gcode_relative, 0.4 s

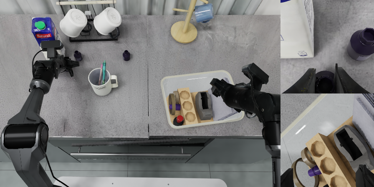R 312 -249 212, 55 22 -81, -36 -81 -47, 60. L 526 332 52, 64 6 -76, 10 -100 0, 17. Camera -3 8 849, 44 0 -90, 1 -100 1

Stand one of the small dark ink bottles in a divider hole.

T1 G91 G1 X-18.5 Y-30.3 Z8.7 A-14.1 B-2.4 C8.0 S58.8
T2 G91 G1 X0.0 Y0.0 Z0.0 A0.0 B0.0 C0.0 S0.0
